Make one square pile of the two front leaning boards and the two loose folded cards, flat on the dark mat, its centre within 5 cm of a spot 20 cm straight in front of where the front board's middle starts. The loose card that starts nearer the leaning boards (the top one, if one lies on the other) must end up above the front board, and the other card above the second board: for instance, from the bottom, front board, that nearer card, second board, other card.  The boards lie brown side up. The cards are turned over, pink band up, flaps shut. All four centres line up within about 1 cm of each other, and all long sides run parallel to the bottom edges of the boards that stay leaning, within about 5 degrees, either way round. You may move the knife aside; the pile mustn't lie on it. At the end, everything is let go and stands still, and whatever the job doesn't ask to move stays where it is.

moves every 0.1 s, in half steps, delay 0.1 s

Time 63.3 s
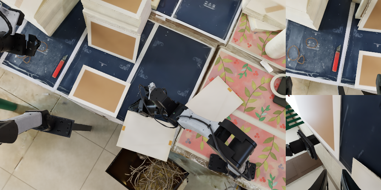C581 R483752273415553504551584480017 L395690325510589544598500478098

R515468444566476485515
R510456433585470484518
R511450437594468481512
R514458442600470477517
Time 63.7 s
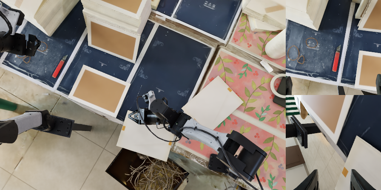C581 R485748261419558509559580515043 L395690325510589544598500478098

R517466445601472475512
R519478444600474473508
R520486448601476469500
R519494451601478467496
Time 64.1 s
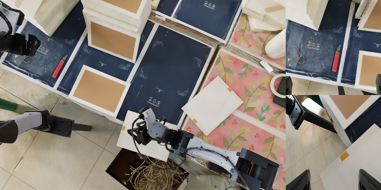C581 R486745249423560521561559553056 L395690325510589544598500478098

R518496453601480467500
R518500453600482465495
R518502455600484465500
R516504456600486465495
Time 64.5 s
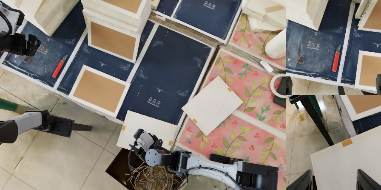C581 R487747235428558539554511583050 L395690325510589544598500478098

R521516457599486461495
R525528457599488455495
R525524455600488457495
R523522458598488457495
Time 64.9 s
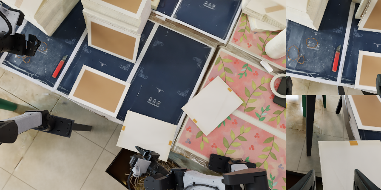C581 R488750225431548553543469585044 L395690325510589544598500478098

R524524460596490458495
R523536472588492460495
R522546481581494462500
R522556498571498463500
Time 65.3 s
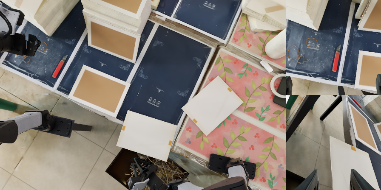C581 R488756215431531565527427563036 L395690325510589544598500478098

R521562507562500463500
R523548521546500470500
R521530529533500478500
R521510538521502486500
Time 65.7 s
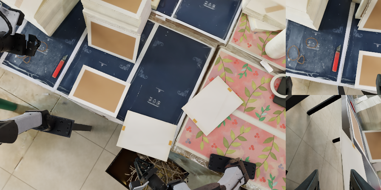C581 R490764216432523570516412545036 L395690325510589544598500478098

R522508548515502487500
R524504554509502489500
R521504550507500490500
R513504530504498493500
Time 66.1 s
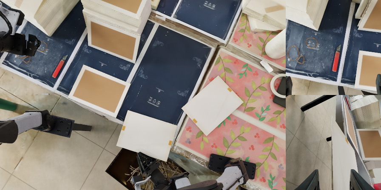C581 R493764224435521573514409539036 L395690325510589544598500478098

R503502512503496495500
hold
hold
hold
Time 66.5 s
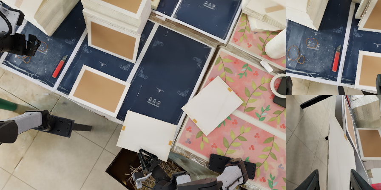C581 R494764226435522573513409539036 L395690325510589544598500478098

hold
hold
hold
hold
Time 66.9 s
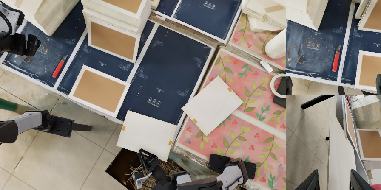C581 R494764226434522572512408539036 L395690325510589544598500478098

hold
hold
R500500500500500500463
R501500502500500500463
R500500500500500500488
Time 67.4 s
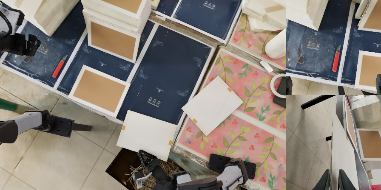C581 R494764226434522572511408538010 L395690325510589544598500478098

R500502500498500501493
R500502500497500503493
R500502500497500503493
R501494502
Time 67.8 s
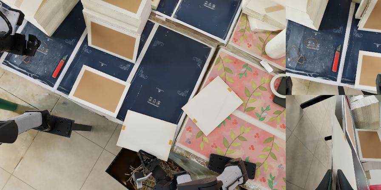C581 R494764226434521572511408537007 L395690325510589544598500478098

R501484504
R502458508
R503434512
R502410514
R500400515498500507494
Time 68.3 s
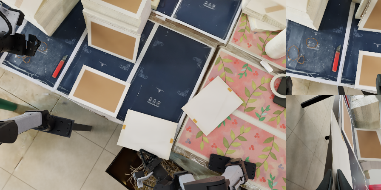C581 R495757228435523572510408538006 L395690325510589544598500478098

R493398519490500509495
R486396525482498511500
R471390536466498520500
R451380541453500530500
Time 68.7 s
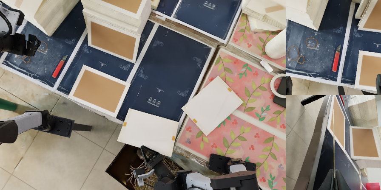C581 R496745233437531572507411545004 L395690325510589544598500478098

R431374549439500541497
R422374554430498545497
R416386562426496546497
R412392563426494546497
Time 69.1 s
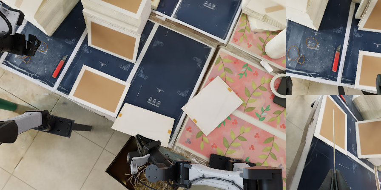C581 R490733245438544565519428567004 L395690325510589544598500478098

R409402566427492544497
R407416566427492542497
R405444569428490538497
R406460571427490536497
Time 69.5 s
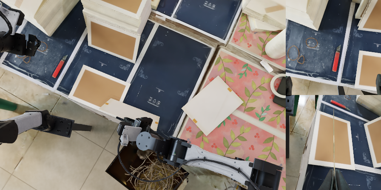C581 R477720263430554547535468588004 L395690325510589544598500478098

R405470573427490536497
R405474575428490538497
R409486574428490538497
R413496573428490538497
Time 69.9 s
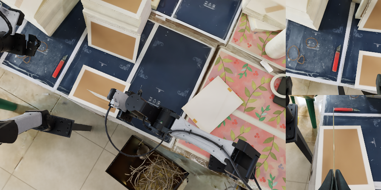C581 R466720278423556530539504592004 L395690325510589544598500478098

R417512568429490535497
R421524564429490535497
R424536561428490533497
R427544563426492534497
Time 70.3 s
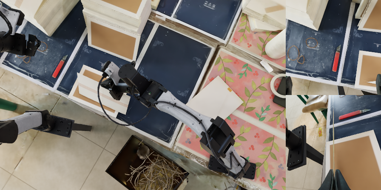C581 R454726295414550512536544582004 L395690325510589544598500478098

R449524533449492525497
R471502502471492515497
R483476486492490509497
R479470479502490508497
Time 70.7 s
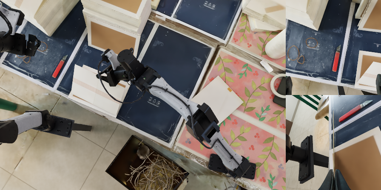C581 R449734304409542500532569565004 L395690325510589544598500478098

R482476482504492507497
R483486484506494505497
R484488488506494505497
R487490491506496505497
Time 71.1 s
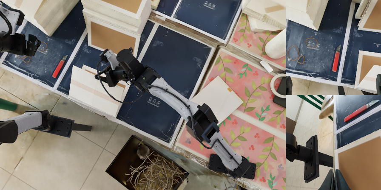C581 R447731302408540497529570565003 L395690325510589544598500478098

R495496497
hold
R503504503
R501504504
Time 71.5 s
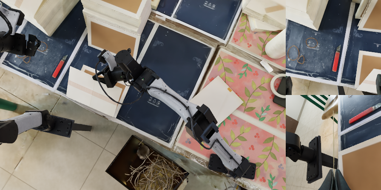C581 R446730301408539497527570567004 L395690325510589544598500478098

R501504502
R501504502
R502504501
R502504501
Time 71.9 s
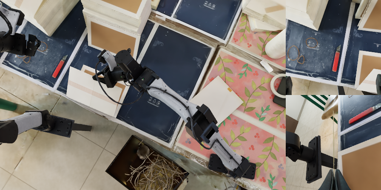C581 R446730301408539497527569567004 L395690325510589544598500478098

R502504501
R502506501
R502506501
R502506501
R502506501
R502504501
R502506501
R502504501
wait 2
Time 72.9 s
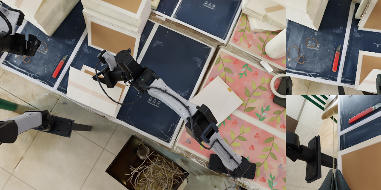C581 R446730301408539497527569567004 L395690325510589544598500478098

hold
R501502502499500498509
R501506502
R501514504499498498500
R500520508499496498500
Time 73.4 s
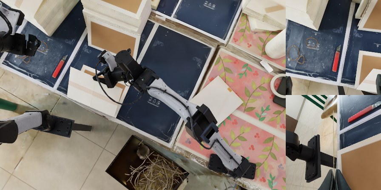C581 R447731301408540497527569567004 L395690325510589544598500478098

R503532516
R505532526
R511530537
R515542544
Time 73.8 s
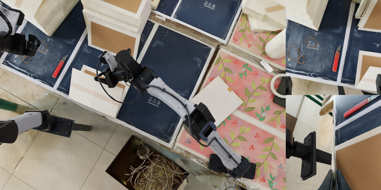C581 R447737303409541494527571565004 L395690325510589544598500478098

R516554549
R517562551504500501509
R515564546506500500500
R512562540508500500500
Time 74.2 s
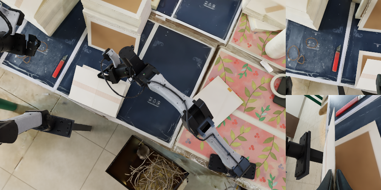C581 R450746308409540493527573563007 L395690325510589544598500478098

R509544531508498500509
R505538526510498499500
R507536523510500499500
R506532521508500500500
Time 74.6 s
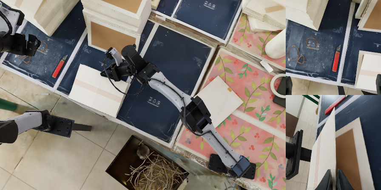C581 R451752311409540492527572564008 L395690325510589544598500478098

R504524520508500500500
R504524520509500502509
R506522519508500500500
R506522519508500500500
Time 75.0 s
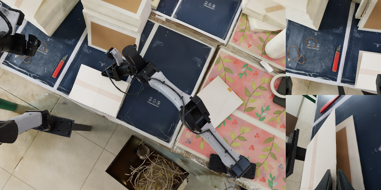C581 R451755312409540492527572564009 L395690325510589544598500478098

R505520517508502500500
R505518517506502500500
R504514515506502500500
R504512515
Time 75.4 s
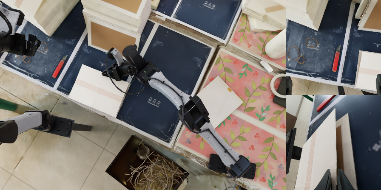C581 R451758313409541493527571565009 L395690325510589544598500478098

R504508513506502500500
R504506513506502500500
R504506513506502500500
R504506513
R504506513
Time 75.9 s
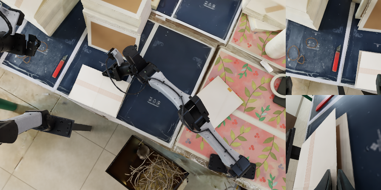C581 R451758313409541493527571565009 L395690325510589544598500478098

R503504512
R500496508
R500490506
R497488505
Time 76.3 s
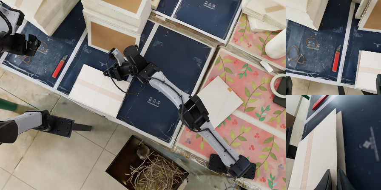C581 R452760314409541493527570566009 L395690325510589544598500478098

R496490501
R498494499
hold
hold
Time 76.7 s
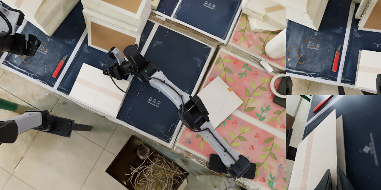C581 R452759315409541495527569567009 L395690325510589544598500478098

R499500496
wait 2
R499500496
R498500494
R498500492
R499500490
R499498488
R499490490
R500488492
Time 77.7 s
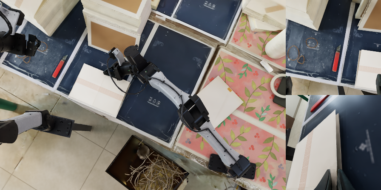C581 R452761315409541495528569566009 L395690325510589544598500478098

R500488492
R500488492
R500488492
R500488492
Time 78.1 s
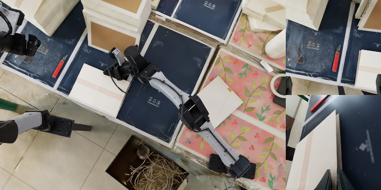C581 R452761315409541495528569566009 L395690325510589544598500478098

R500488492
R498486494
R496486495
R495486497
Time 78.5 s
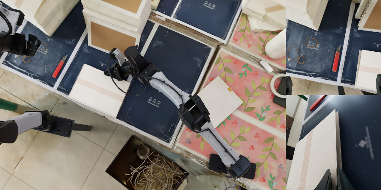C581 R453761315409541495528570566009 L395690325510589544598500478098

R495486497
R495486497
R495486497
R495486497
R495486497
R498488501
R499490502
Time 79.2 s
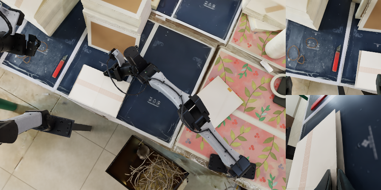C581 R452761314409542495528570566009 L395690325510589544598500478098

R501490504
R501492504
R501494504
R501496504
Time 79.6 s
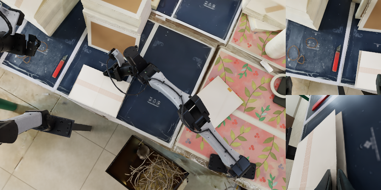C581 R452760314409541495528570566009 L395690325510589544598500478098

hold
hold
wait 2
R501498502501500502514
R501498502501500502510
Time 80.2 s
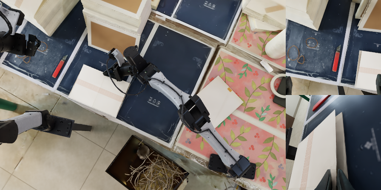C581 R452760314409541495528570566012 L395690325510589544598500478098

hold
hold
hold
hold
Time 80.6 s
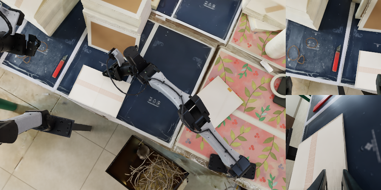C581 R452759314409541495527569567019 L395690325510589544598500478098

hold
R504502501
R509504502
R519502507
R528500511
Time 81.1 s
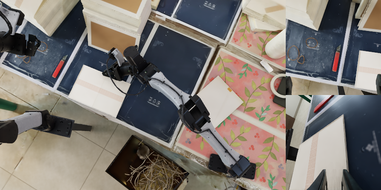C581 R452759314409540495527570567019 L395690325510589544598500478098

R543486513
R553474512
R561454501
R562440491
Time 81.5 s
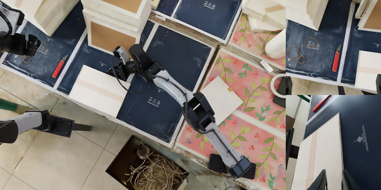C581 R460755316409541496529571565019 L395690325510589544598500478098

R556458486506496500500
R548480486509496502500
R570508482513500502500
R597524476515504500500
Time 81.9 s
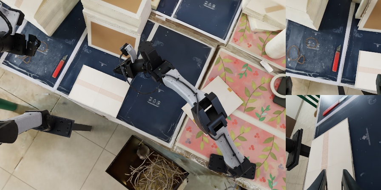C581 R467746314408539497527568568019 L395690325510589544598500478098

R623524473516508499500
R633510476521510502500
R628506488526510503500
R620512497528510502500
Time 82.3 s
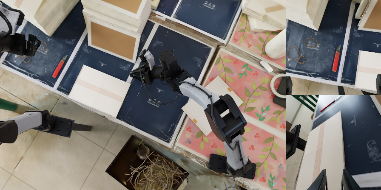C581 R489745310407535508529561574019 L395690325510589544598500478098

R595524533532512503500
R577534563535514505500
R541546576530514504500
R516572570521512500500
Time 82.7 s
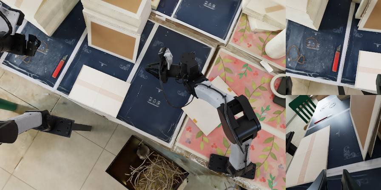C581 R503739319406522524532544584019 L395690325510589544598500478098

R481602549505508494500
R456598536500506494500
R445580526500504494500
R439572518498502494500
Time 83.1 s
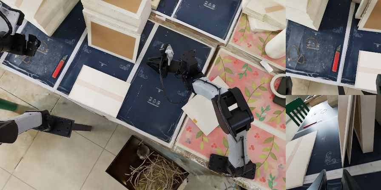C581 R499748326406521527534540585019 L395690325510589544598500478098

R450566514496502495500
R463564515494504493500
R471560515492504494500
R475558514492504494500
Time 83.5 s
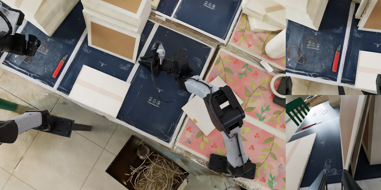C581 R493749327406520527533538586019 L395690325510589544598500478098

R481560507490504495500
R488562503490504493500
R492564502490504493500
R492562502490502493500
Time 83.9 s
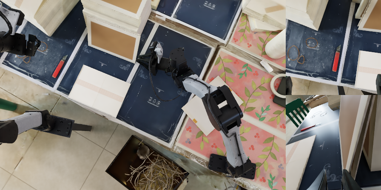C581 R491749328406520527533538586019 L395690325510589544598500478098

R492562500490502493500
R492562500490502493500
R495556497490502495500
R498536499494502495500
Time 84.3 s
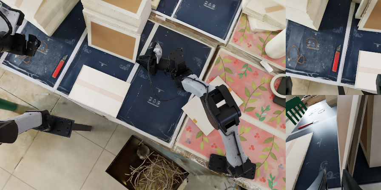C581 R490753328406522527534540585019 L395690325510589544598500478098

R499512502
R499496504
R499496502
hold
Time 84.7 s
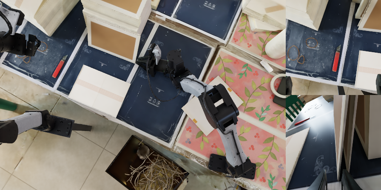C581 R490757328407524528536541584019 L395690325510589544598500478098

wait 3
R498500501
R494500502
R491500505
R489502505
R487506506
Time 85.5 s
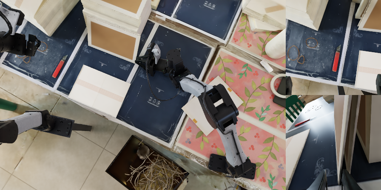C581 R489756329407524528535540584019 L395690325510589544598500478098

R487506504
R487506504
R487504504
R487504504
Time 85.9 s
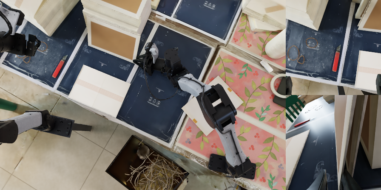C581 R486756330407524527535540585019 L395690325510589544598500478098

R492506502
R496506501
R500506500
R500506500
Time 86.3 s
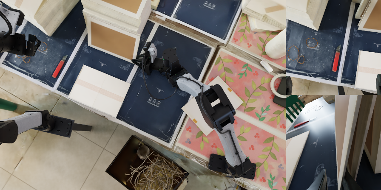C581 R485756330407524528535540585019 L395690325510589544598500478098

R500506500
R500506500
R500504500
hold
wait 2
